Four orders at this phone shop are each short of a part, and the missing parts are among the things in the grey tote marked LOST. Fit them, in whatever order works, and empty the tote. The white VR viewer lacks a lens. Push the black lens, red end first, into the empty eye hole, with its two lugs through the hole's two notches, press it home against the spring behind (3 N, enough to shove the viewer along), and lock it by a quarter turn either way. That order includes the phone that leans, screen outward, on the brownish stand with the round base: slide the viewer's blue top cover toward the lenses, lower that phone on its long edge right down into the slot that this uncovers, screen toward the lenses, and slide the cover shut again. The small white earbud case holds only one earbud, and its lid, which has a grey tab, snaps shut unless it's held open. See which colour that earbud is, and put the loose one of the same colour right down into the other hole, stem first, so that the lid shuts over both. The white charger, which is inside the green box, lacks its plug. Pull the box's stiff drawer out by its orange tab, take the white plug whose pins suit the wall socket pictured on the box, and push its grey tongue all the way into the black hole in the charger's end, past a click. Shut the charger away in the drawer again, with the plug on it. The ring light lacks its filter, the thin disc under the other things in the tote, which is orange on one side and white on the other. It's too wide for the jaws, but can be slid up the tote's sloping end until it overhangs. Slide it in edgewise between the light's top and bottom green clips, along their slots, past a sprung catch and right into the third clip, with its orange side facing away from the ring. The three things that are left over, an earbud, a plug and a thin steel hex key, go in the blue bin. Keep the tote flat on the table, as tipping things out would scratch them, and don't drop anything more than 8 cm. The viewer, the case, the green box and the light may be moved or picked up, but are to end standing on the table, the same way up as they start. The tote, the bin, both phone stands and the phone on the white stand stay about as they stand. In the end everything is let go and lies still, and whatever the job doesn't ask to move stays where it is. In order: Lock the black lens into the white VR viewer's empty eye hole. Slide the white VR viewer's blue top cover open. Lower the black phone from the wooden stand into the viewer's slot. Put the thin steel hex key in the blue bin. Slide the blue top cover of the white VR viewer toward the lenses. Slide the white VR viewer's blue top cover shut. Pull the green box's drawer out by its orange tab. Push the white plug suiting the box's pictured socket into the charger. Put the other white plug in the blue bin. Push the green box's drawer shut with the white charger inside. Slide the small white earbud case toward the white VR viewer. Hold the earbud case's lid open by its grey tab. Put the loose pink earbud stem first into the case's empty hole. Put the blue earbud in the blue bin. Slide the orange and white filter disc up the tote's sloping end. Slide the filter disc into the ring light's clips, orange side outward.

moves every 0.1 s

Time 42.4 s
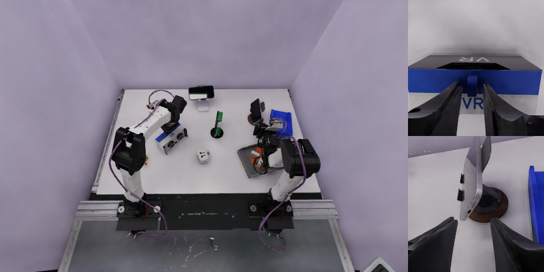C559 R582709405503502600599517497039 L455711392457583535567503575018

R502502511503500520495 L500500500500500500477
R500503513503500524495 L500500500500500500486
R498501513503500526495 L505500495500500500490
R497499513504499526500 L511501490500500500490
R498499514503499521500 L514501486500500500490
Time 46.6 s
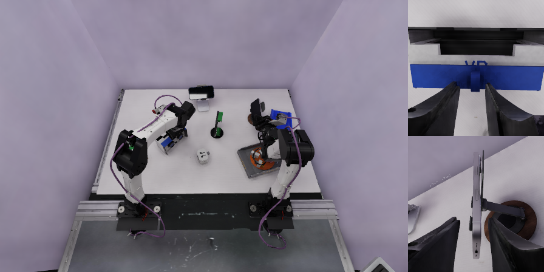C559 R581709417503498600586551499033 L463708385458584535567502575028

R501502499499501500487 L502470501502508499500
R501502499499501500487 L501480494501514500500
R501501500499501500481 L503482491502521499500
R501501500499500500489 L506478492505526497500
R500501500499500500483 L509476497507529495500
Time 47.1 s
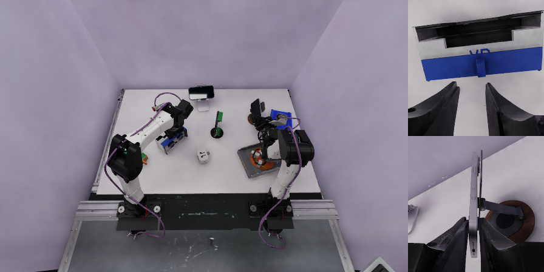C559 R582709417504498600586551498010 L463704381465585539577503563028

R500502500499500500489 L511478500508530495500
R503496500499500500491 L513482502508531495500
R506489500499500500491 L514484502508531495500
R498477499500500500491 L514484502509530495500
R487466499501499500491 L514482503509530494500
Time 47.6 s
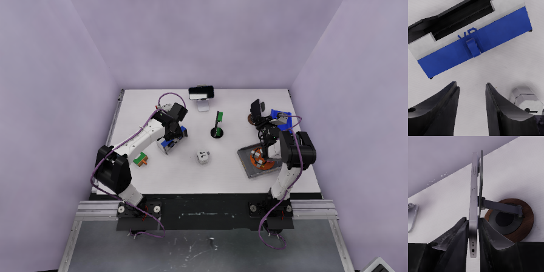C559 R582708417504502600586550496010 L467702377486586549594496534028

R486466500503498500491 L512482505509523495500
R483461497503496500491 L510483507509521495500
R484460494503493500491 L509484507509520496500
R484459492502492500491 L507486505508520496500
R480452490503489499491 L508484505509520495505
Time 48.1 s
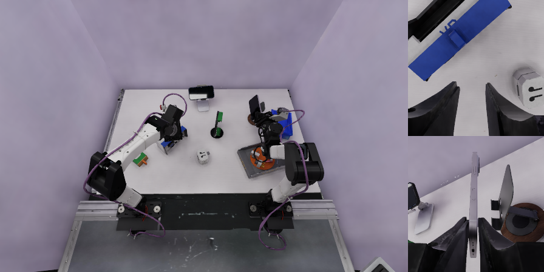C559 R577696413500502600587550499010 L469701375502586551599491511029

R476452488503486499491 L508483505510520495505
R474453488502484498491 L508483505510520495500
R471453487502482498491 L509483504510521495500
R468453485503480498491 L509483505510521494500
R468456484502480498491 L509484505510521494500
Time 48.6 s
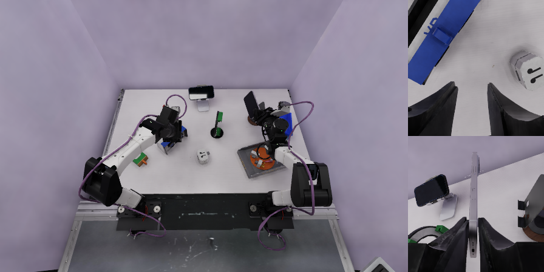C559 R569682406484502599586549513010 L471700373518585550598486490033

R465459481502478498491 L510484504510522494500
R464460479502477498491 L511484504510523494500
R466464480502479499491 L510484504510521495500
R464466478502478498491 L510484503511522494500
R463468475502476498491 L510485502511524494500
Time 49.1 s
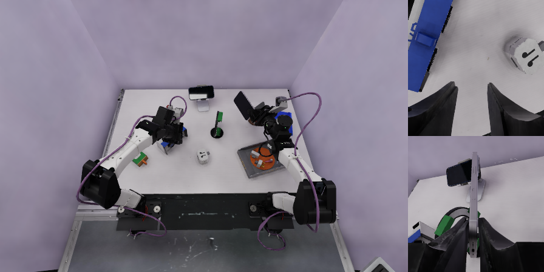C559 R558673398463505593582548531010 L473700371532583546593481468033

R468472479503479498491 L509485503511521494500
R466474476503477498491 L510484503511522494500
R463476474504476498491 L511485502511524493500
R469478479504480499491 L510485503511521494500
R467481476505478499491 L510486501511522493500
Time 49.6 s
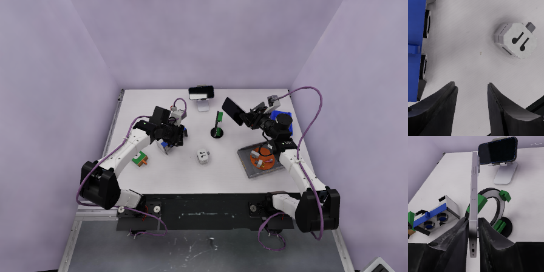C559 R547670389442508581574547548010 L475700369546580538582477448033

R466484474505477499491 L511486500511524493500
R471484479505480499491 L509487501510520494500
R469489476505479499491 L509488501510522493500
R468493474505478499491 L510490499509523493500
R472493477505480500491 L509491500508521494500
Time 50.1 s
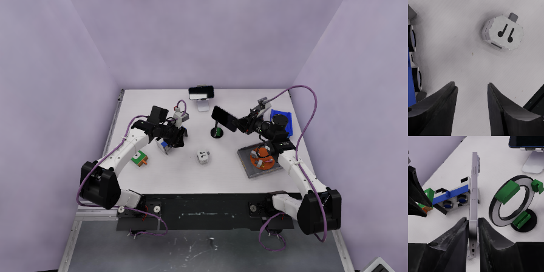C559 R536671380426510566563546563010 L478698367559575531567476430033

R471501475504479499491 L509493498507521495500
R471510474503479499491 L509494497507522495500
R473514475502480499491 L509493498507521495500
R472521475502479499491 L509491499507521494505
R472522477503480500491 L509490500508522493505
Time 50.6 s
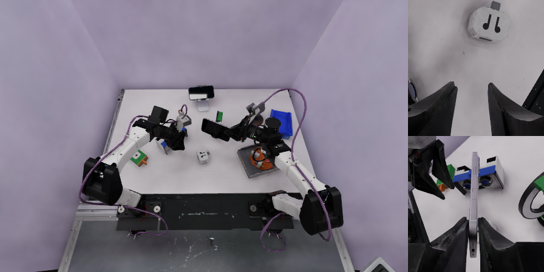C559 R527676370414512549549545575010 L480700364566573518550475417035

R473524479503480500491 L509489501508522493500
R473526479504480500491 L509490500507522493500
R474525480505480501491 L510490499507522493500
R474526480505481501491 L510490498507522493500
R475529480505481501491 L509491496507522492500
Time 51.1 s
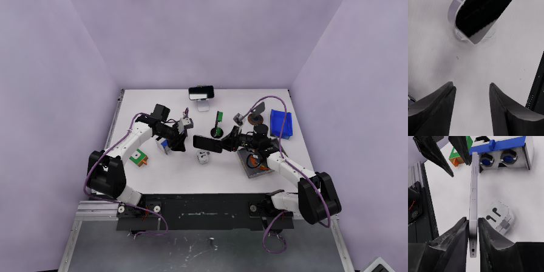C559 R517691361406516530534547581010 L482700363571570504530475408037

R477530481505482502491 L510491495506522492500
R478530483506483502491 L510492495506522492500
R480529484506484503491 L510492495506521492500
R481523486506485503491 L509492495505520492500
R484518488507487504491 L509492495505517492500
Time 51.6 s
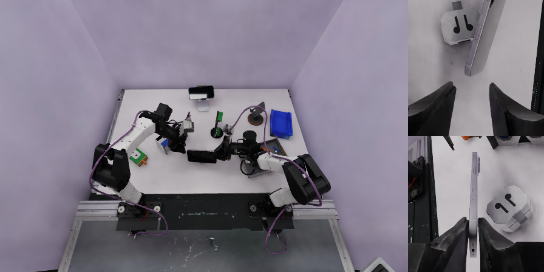C559 R511706354403519515523547585010 L483701361573567490508477403037

R487513491506488504491 L508491497504515493500
R489509491506490504491 L508491497504513493500
R491506493505491504491 L508490499504510493500
R493501494504492504491 L509492496504514492500
R495499495503493504491 L510493495504517492500
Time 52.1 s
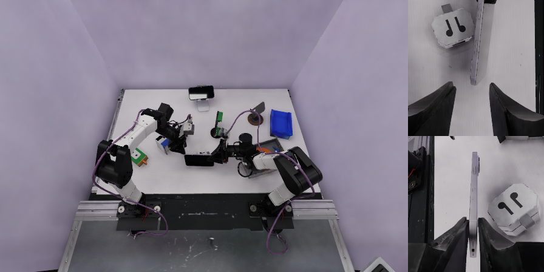C559 R508710352402518510517545588010 L484702359573566483496479402037

R496498496503494504491 L511494495503519492500
R497497496503495503491 L511496493503520492500
R497499496502495503491 L511495490503521492500
R498499495501495502491 L511495488503521491500
R498500496501495502491 L510493491503516492500
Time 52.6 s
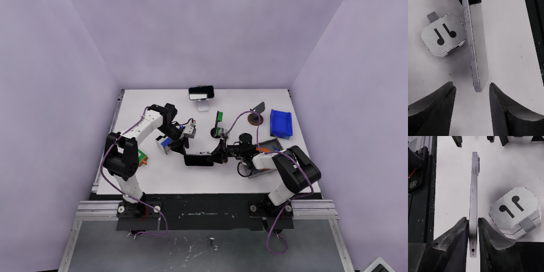C559 R507710352402516508514544589010 L486704358570564469475481405037

R498499497500497501491 L509492493502511492500
R499499499 L508490495501506493500
R499498500 L508489498501504494500
L508490499501503494500
L508490499501503494500
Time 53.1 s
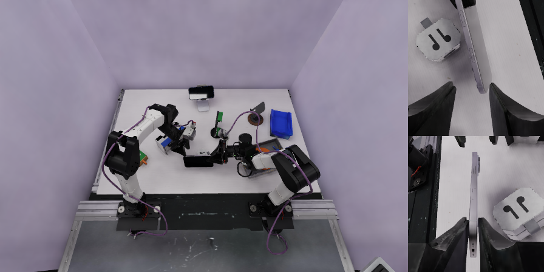C559 R507710351401515505511543589010 L486703357570563466469483406037

L507492499500502495500
L505495498499501497500
L503498499
hold
hold
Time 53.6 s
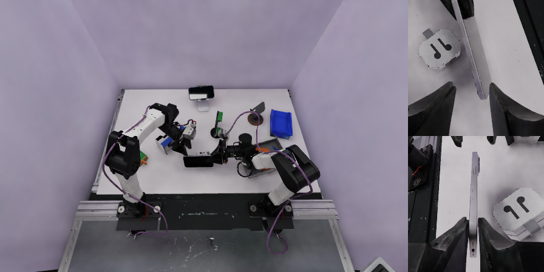C559 R507710351401515505511543589010 L488702357572560464467484407037

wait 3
L503504500495496502500
L506507498489491504500
L509510498484487505495
L512511498481484506495
L513513497480483506493
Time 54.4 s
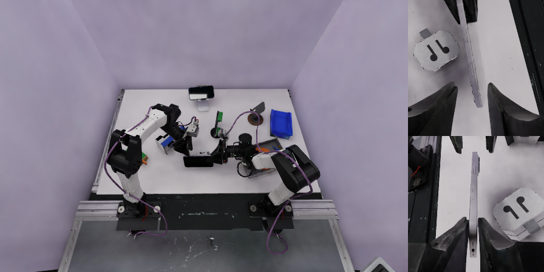C559 R507710351401515505511543589010 L490703356573558464477471407033

L512514495481484506500
L509513495485488505500
L508511497491491503500
L508510498495494502500
L508511496497496501500
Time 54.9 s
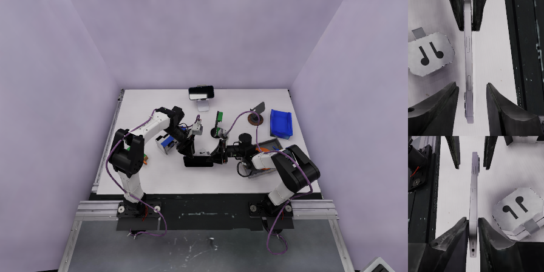C559 R507710351401516506512544589010 L494706355574557463488458410030

L508510496498497500500
L508509496
L506507498
L504505499
L502503500
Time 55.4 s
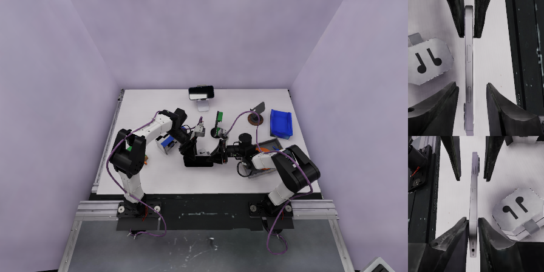C559 R507710351401515506512544589010 L496709354574557463489456411030

L501503500
L501502499
L500502499
hold
hold
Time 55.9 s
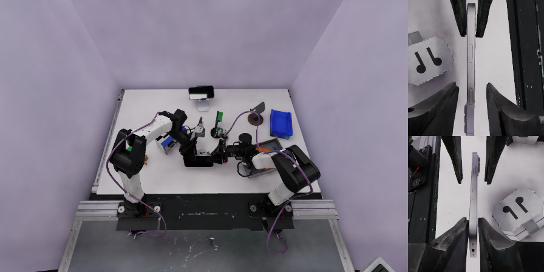C559 R507710351401515506512543589010 L496710353574557464491455411030

L501498500
L500497500
L500497500
L500496500
L500496500
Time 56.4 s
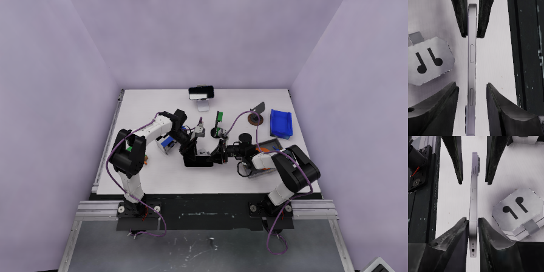C559 R507710351401515506512543589010 L496710353574556464491456411030

L500497500
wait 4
L499500501
L499501503
L499501503
L499501503
L499501503500500500470
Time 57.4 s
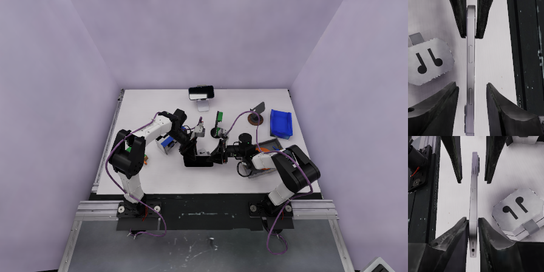C559 R507710351401515506512543589010 L496709354575556465491456411025

L499501503500500500470
L499501503500500500481
L499501503500500500491
L500501503500500500491
L500501503500500500491
L500501503
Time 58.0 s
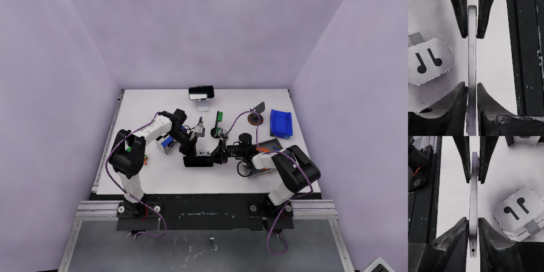C559 R507709351401515505511543590010 L496709353574557465491456411010

L500501502
R500502501 L501502502
R500502501 L501502502
R500502501 L501502502
L500502501
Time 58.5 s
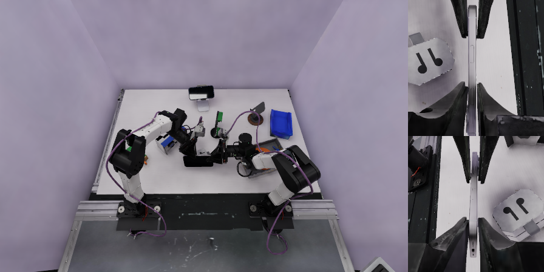C559 R507709351401515505511543590010 L496709354574557464490456411010

hold
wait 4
R500501500500500500514
hold
hold
R501502499499500500491
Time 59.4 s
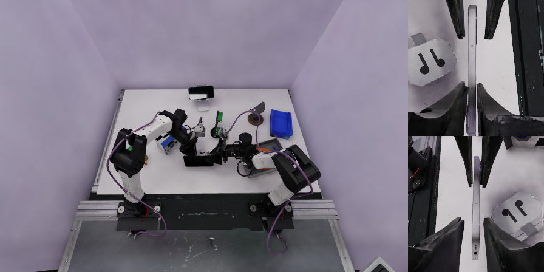C559 R507708352401514506511542590021 L496710354574556464490456411010

R501504498499500500490 L499498498
R501504498499499499492 L499498498
R501504497 L499498498
R502503497 L499498498
R502503497 L499499498
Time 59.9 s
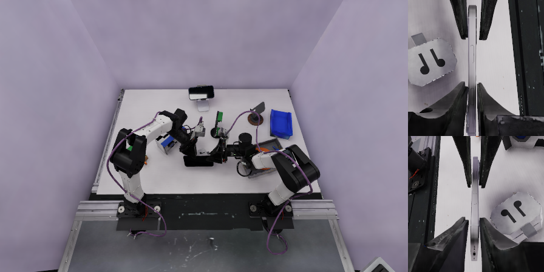C559 R507709352401514506512542590013 L496710354574556464490456411010

R501503497499499499512 L499499498
R501503496499499499512 L499499498
R501503497499499500509 L499499498
R501502498 L499499498
R501501498 L499499498
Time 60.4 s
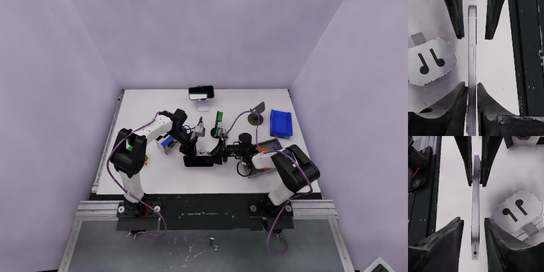C559 R507709351401515505511543590024 L496710354574556464490456411010

R500501498 L500498499
R516500499 L500498499
R531498499 L500498500
R533496499 L500498500
R538490499499503498500 L500498500
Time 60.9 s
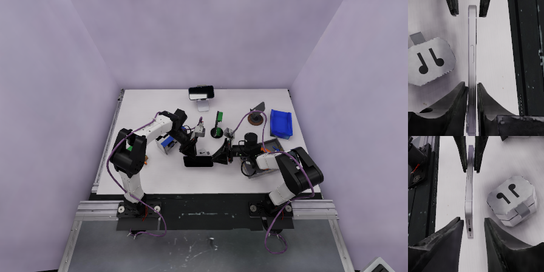C559 R514709352401515507513544589024 L496710354574556464490456411010

R538489496497503496500
R539494496493507492500 L492488508502495502491
R537498496489509490500 L484479515504490504491
R528502495487508490500 L481474519505488505491
R528501498486510489500 L476469525506484507491
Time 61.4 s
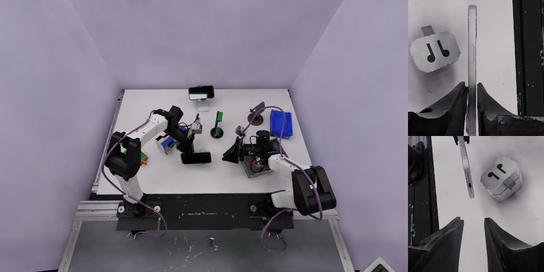C559 R527706353404523515525548584024 L492705357576559472498460408010

R531502501486513487500 L475469528506483508491
R528501502488512488500 L478475525504485508491
R532502502487514487500 L475476528505483508491
R534503501486515485500 L473478530505482509491
R529503501488513487500 L478483525505485507491
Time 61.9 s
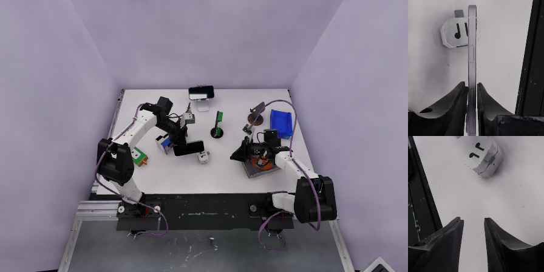C559 R538706354411538525543555572024 L483696365574567490519466408010

R531502501488514486500 L475483529506483508491
R535503501487515485500 L473484531507482508491
R542504502485517483500 L468485538509479510491
R545503503485518482500 L464486542511477510491
R544505500484518482500 L464490544512477510491
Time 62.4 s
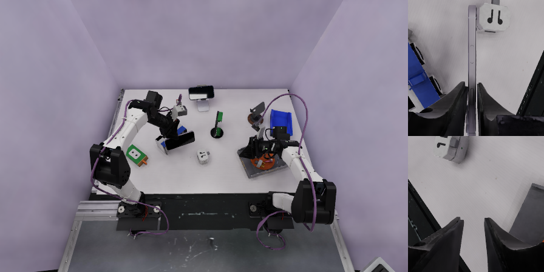C559 R551707357424556534564555553024 L473692372567574509541473413010

R544508498482518482500 L464493547514476510491
R545510498481519482500 L464499549515476511491
R546510498481519482500 L464505550515476511491
R546510498482519482500 L463512549514476511491
R546510498482519482500 L461517549514475511491
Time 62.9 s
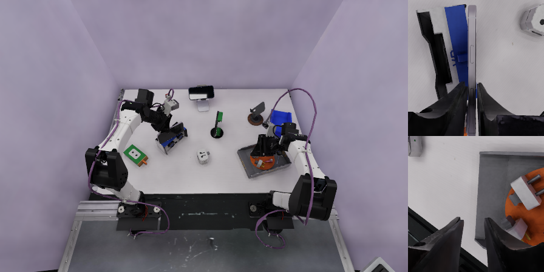C559 R566710358445575536583548528024 L461693383553579531564487424010

R534507497486515486500 L470512542512481509491
R535507498485516486500 L478509534510486507491
R537507498485517485500 L486509525506491506491
R544508500483520484500 L490509520504494505491
R547510500483521482500 L490509517503495504491
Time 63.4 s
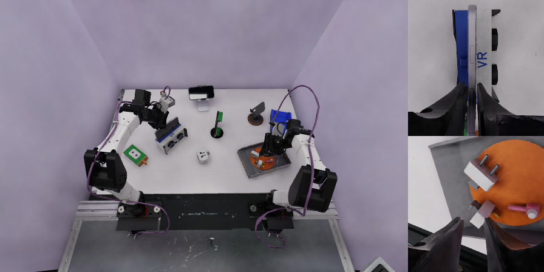C559 R579714360464588531593536506024 L456694388545578543573496431010

R548511499482522482500 L491509515503496504491
R548511498482522481500 L493509514502497503491
R547510498483521482500 L494508512502498503491
R543509497485520483500 L494508510501498503491
R537507496487517485500 L494508507500499503491
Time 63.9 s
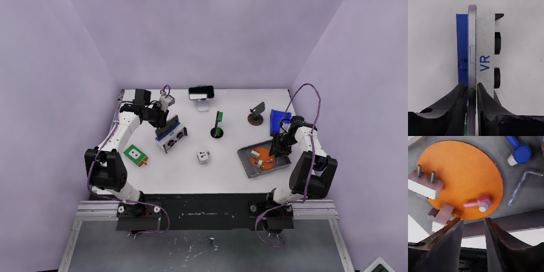C559 R593719361486597520597517482024 L456694391545577546574498433010

R527503495491513489500 L494507504499499503491
R523502496492511491500 L494507501499499503491
R521501496493510491500 L495507498498499503491
R521501497493510492500 L495507496497500503491
R519501497493509492500 L496507495497500503491
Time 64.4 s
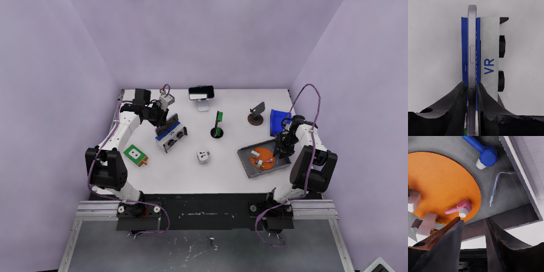C559 R599722361495599513596508472024 L456694393544576548574499433010

R519500497494509493500 L496507495497500502491
R518499497494509493500 L496507495497500502491
R518499496494509493500 L496507495497500502491
R516499496494508493500 L496507495497500502491
R513498496495506494500 L497507495497500502491
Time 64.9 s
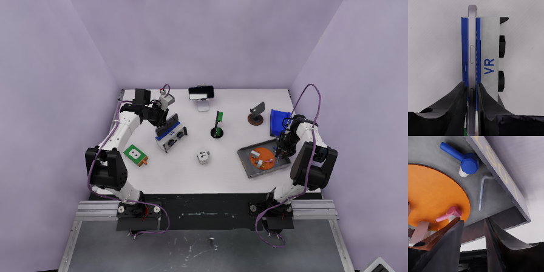C559 R603723361500600510594503467024 L456694393544576548574499433010

R510497495496505495500 L496507495497500502491
R509496495497505496500 L496507495497500502491
R508495495497504496500 L496507495497500502491
R508495496497504497500 L496507495497500502491
R507496496498503497500 L496507495497500502491
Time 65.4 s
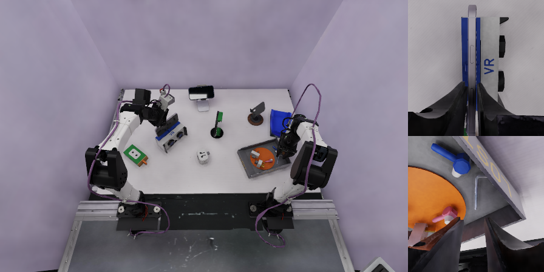C559 R604723361503600508594500465024 L456694393544576548574499433010

R505497497498503498500 L496507495497500502491
R502500497 L496507495497500502491
L496507495497500502491
L496507495497500502491
L497507495497500502491
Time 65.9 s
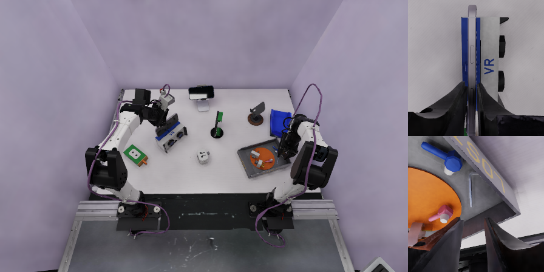C559 R605722360505600506593498462024 L456694393544576548574499433010

L496507495497500502491
L496507495497500502491
R498510502501499500494 L497496495497500502491
R496521504501498500494 L497486495497500502491
R496527504501498500495 L495476497497500502491
R496530502 L495468497
R498526503 L487466504
